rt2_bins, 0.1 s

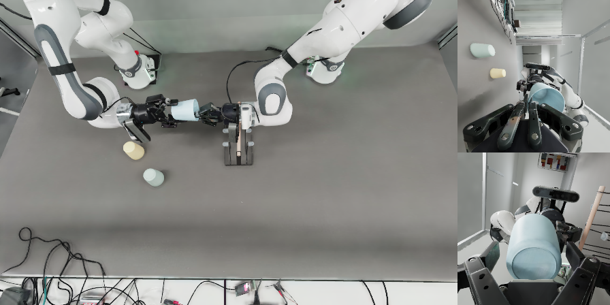R 418 -155 324, 0 100 9, 17 9 -98, 85. L 418 -126 293, 0 -100 0, 1 0 100, 3. Camera 802 33 940, -34 -4 -94, 0 100 -4

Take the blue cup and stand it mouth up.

0 128 128 128 128 128 128 1 128 128 128 128 128 128 255
